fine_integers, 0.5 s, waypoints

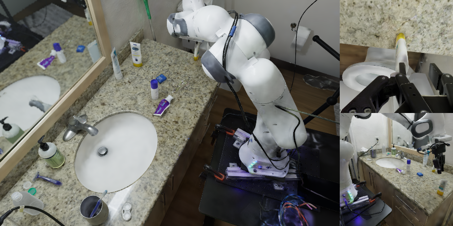R 439 -460 154, -1 -31 -95, 100 -2 0, 40. Camera 213 603 1000, 19 -55 -81, -95 -32 0
43892,-45985,15441,20689,20314,-3334,4005

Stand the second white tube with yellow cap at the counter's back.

42384,-47184,15772,22179,18603,-3957,3982
